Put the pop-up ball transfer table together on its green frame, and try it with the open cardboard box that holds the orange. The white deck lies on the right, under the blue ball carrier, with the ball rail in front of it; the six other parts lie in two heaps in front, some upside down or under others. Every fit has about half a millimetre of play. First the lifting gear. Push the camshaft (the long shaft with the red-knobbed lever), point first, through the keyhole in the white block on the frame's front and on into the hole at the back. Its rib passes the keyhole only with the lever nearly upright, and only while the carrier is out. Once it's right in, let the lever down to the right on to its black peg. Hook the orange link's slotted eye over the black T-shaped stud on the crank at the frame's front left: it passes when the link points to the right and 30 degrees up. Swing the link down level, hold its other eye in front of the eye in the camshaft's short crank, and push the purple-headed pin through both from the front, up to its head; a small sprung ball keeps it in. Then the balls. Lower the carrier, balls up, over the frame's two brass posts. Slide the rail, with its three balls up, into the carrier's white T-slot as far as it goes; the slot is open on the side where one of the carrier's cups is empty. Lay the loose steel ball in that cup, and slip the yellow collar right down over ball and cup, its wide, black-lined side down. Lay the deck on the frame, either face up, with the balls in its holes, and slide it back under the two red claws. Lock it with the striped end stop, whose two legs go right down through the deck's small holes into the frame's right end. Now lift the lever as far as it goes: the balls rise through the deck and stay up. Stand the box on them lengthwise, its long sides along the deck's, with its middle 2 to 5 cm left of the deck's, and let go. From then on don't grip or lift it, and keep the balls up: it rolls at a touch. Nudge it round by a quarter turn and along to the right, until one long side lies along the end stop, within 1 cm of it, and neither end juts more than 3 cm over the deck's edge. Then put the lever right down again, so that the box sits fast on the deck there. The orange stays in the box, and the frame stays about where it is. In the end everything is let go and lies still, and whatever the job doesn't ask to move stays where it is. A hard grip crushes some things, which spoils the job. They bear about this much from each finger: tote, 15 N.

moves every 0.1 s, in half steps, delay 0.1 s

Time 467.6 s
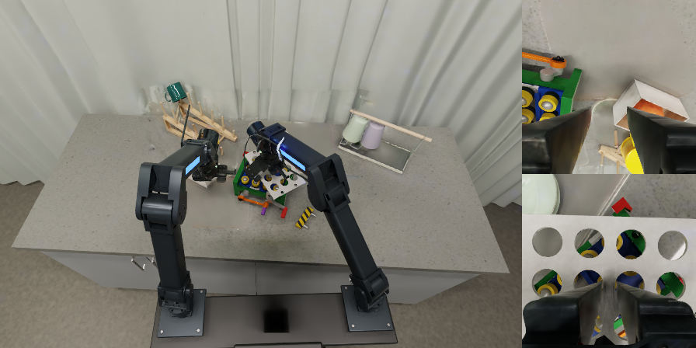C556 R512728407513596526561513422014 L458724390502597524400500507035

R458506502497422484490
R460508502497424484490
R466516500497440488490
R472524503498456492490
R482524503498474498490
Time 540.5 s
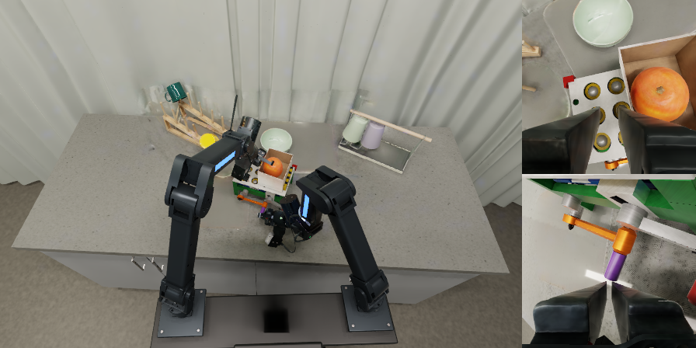C556 R499757373434564539573567514004 L496717413518586547586510449018

R503496512
R503496512
R503496512
R504496510
R504496510
R504496510
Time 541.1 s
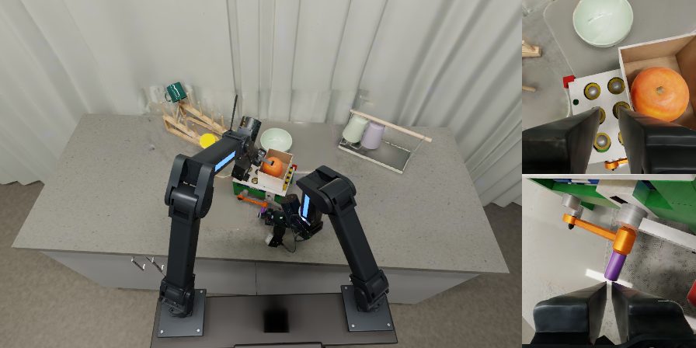C556 R499757373433564539573567514004 L496717413518586547586510449018

R504496510
R504496510
R504498510
R500498502 L494496496
R498496496 L486492491500498500505
R497494484 L471482481500498500515
R493494470 L459476472500500500513
R500486456498500502510 L452470468500502500519
R507478446496494504510 L452470464500502500514
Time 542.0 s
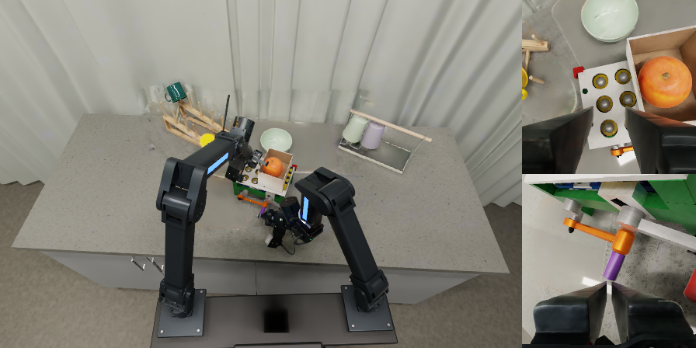C556 R500756373436563545574565514006 L490712409517586548586510451034

R519470445494492504521 L454472464498502500518
R527466447492492502516 L456474464498502500512
R530466449492492502523 L467482472498502500511
R524472449492490502516 L481490481498502500506
R516482453490488502508 L491496488
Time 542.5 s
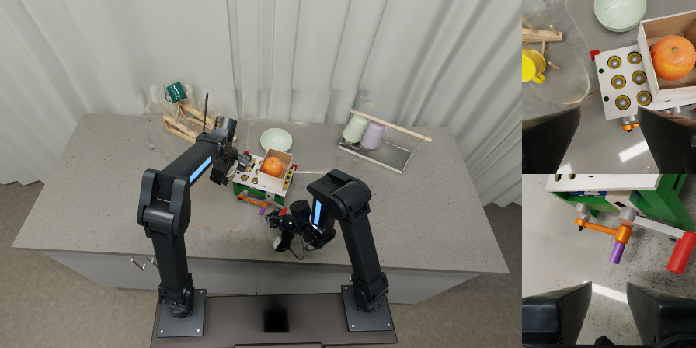C556 R508747367437562547574565514038 L480706402517586548586511451058

R510488456490488502513 L494500492
R508492458490488502513 L498500496
R506494458490488502508
R502494462492490504500
R500496464492490504500
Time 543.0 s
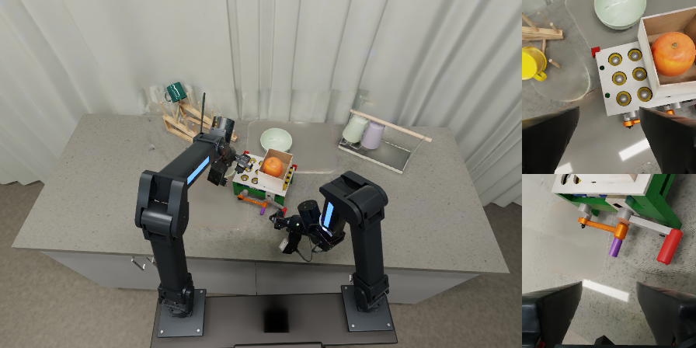C556 R513743364437562547575565514055 L479705401517586548586510450059

R498498468492490504500
R498496468492490504505
R498498466490488502505
R498498466490488502500
R496504468490490502500
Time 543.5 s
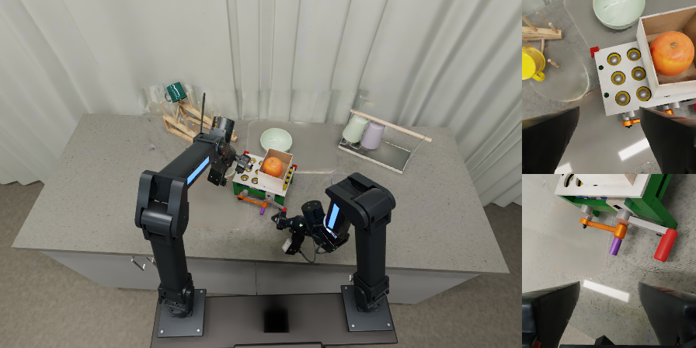C556 R515740363437562547574565514059 L479705401518586547586510450059

R492506468490490502500
R489506469490490504500
R489506469492490504500
R489506471492490504500
R489506471490490504500
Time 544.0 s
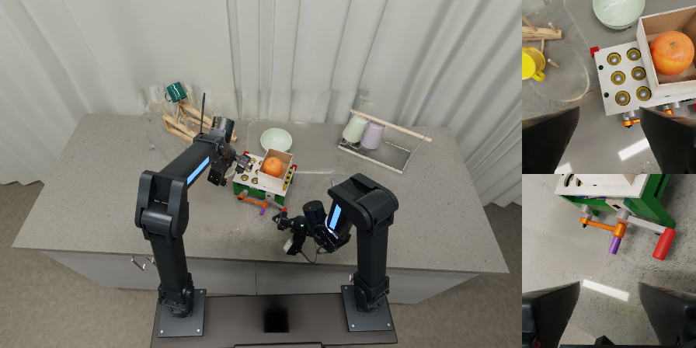C556 R515740362437562547574565514060 L479705401518586547586510450059

R491506478492492502500
R495504486494494502500
R496500494
hold
hold
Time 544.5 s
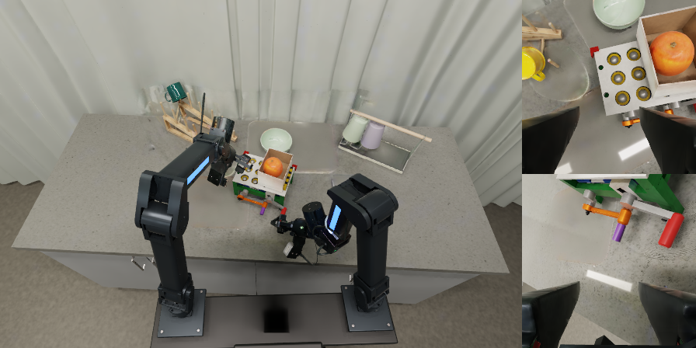C556 R514741358434563541573567515060 L479705401518586547586510450059

hold
hold
hold
hold
hold
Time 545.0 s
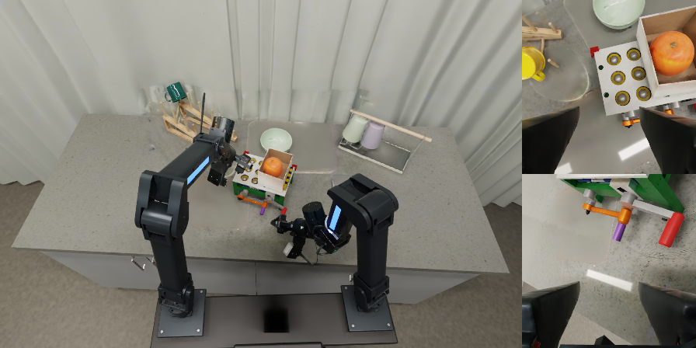C556 R514741358434563541573567515060 L479705401518586547586510450059

hold
hold
hold
hold
hold
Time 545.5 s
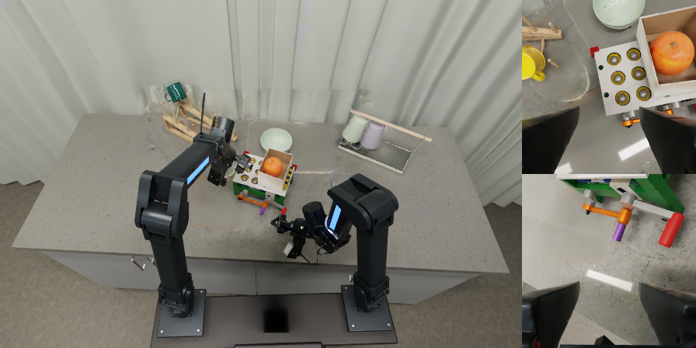C556 R514741358434563541573567515060 L479705401518586547586510450059

hold
hold
hold
hold
hold
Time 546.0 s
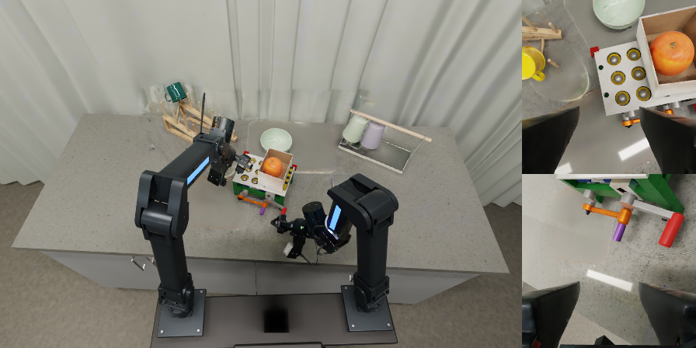C556 R514741358434563541573567515060 L479705401518586547586510450059

done
